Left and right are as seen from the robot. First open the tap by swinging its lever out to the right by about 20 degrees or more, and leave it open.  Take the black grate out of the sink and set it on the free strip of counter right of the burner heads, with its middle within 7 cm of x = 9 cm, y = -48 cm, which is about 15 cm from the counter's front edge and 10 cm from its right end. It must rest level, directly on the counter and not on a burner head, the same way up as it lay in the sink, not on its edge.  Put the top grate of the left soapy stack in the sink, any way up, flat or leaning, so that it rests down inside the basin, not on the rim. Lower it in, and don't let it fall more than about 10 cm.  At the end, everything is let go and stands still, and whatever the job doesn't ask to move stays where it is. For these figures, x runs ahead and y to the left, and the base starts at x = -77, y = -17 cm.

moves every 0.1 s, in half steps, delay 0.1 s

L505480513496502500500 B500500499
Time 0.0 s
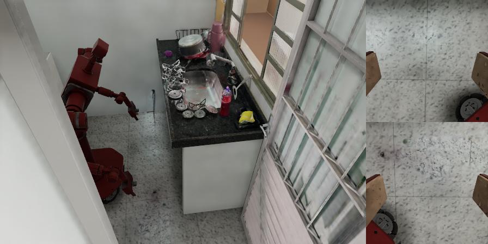C541 R410903521530595504514500401074e321810505 L391901724534594505514500401074e298810717 E500542

L509458523494504497500
L511436540491506495500
L514420548486510496500
L516414552488510497500
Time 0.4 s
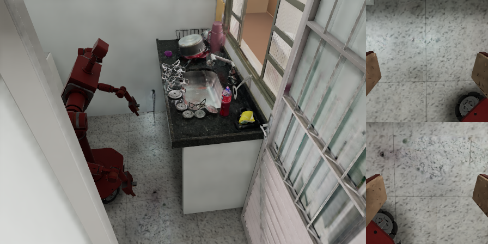C541 R410903521530595504514500401074e321810505 L393890731536593498510494401074e297808726 E500542

L516412554489508495500
L516412552489508495500
L518412550488508497500
L520410549490506499500
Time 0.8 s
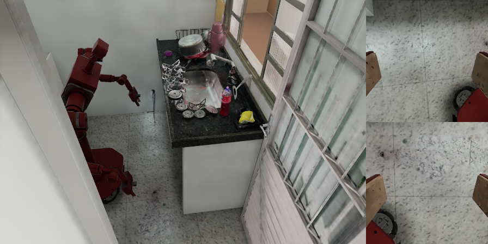C541 R410903521530595504514500401074e321810505 L396871742538592487504485401074e297802743 E500542

L521408545492506501500
L523408541496504504500
L526406539
L528404536501502506500
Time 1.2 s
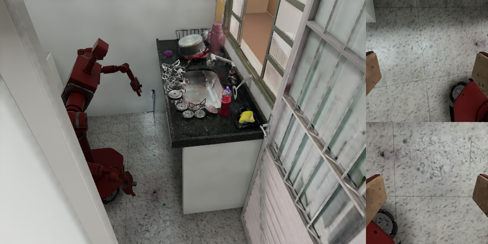C541 R410903521530595504514500401074e321810505 L401851753536591481501480402074e305797757 E500542

L528404532501500508500
L531400530503498508500
L529402526505498511500
L531400524507498511500
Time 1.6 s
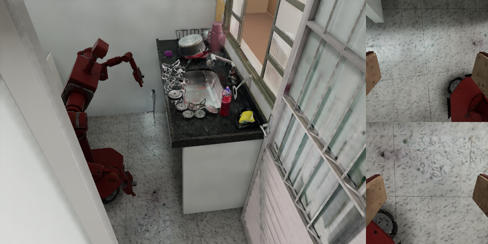C541 R410903521530595504514500401074e321810505 L406829760530594483503481402074e320790768 E500542

L534400522508496513500
L536400520508496513500
L536398520510496513500
L536398518510496513500
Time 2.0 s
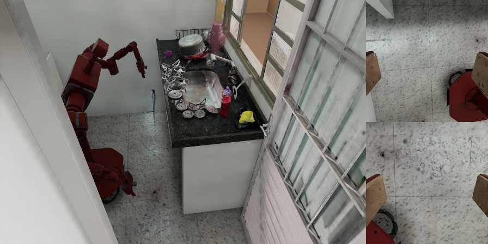C541 R410903521530595504514500401074e321810505 L413808764520597489508488401074e341780774 E500542

L536398516510496513500
L534398516510494513500
L534402516508494513500
L529420514507496511500
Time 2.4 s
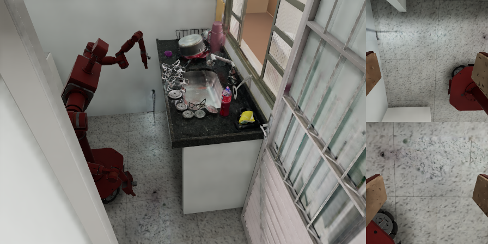C541 R410903521530595504514500401074e321810505 L419787769509600497514496401074e362765774 E500542

L521440509507498509500
L512470503e516464504
L504492498e497486508
hold
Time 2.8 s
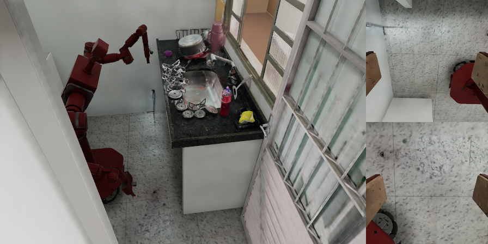C541 R410903520530595504513500401074e321810505 L423776770503600501515500401074e372755773 E500542

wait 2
L504498498500500498500e502498500
L515490496504496496500e504490500
L527480491511494493500e512480497
L536468484516492488500e517472496
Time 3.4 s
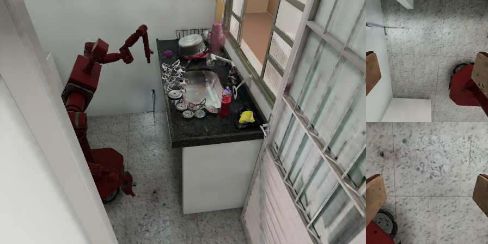C541 R410903520530595504513500401074e321810505 L425775769505600503517502402074e373753773 E500542

L545458479518488484500e519460496
L553450474518488482500e523450495
L556442468521488478500e523442493
L556438464523486474500e523436491
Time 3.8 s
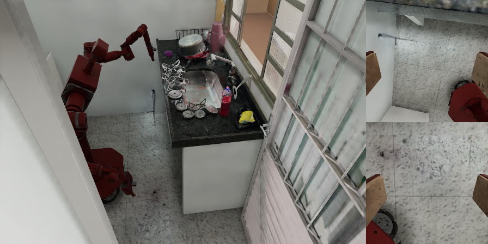C541 R410903520530595504513500401074e321810505 L436765765516597518528513405074e376744772 E500542

L557438460523484472500e521432488
L555438458522484470500e519426488
L549442457520484470500e514424487
L543448461518484470500e510422485
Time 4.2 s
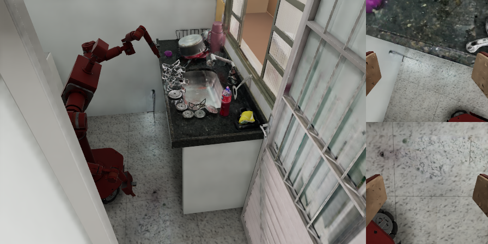C541 R410903520530595504513500401074e321810505 L448752756533587537544520413074e381729770 E500542

L536452464518486470500e506420485
L532460469516486470500e502420482
L525468477511486471500e496422481
L518474484509486475500e492426481
